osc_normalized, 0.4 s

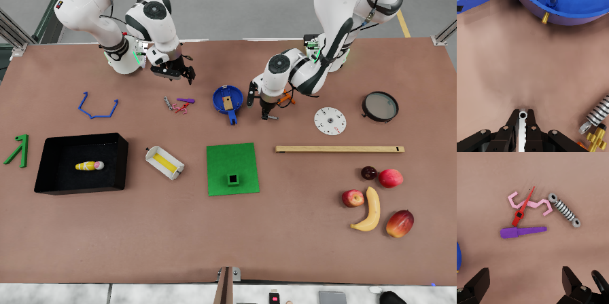R 175 -207 108, -1 0 -100, -24 -97 0, 89. L 303 183 16, -3 0 -100, -98 19 3, 12. Camera 819 26 939, -33 -2 -94, 0 100 -2

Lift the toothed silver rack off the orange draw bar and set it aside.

[0.000, 0.000, 0.000, 0.000, 0.000, 0.000, -1.00, 0.003, 0.000, 0.004, 0.000, 0.000, 0.000, 0.99]
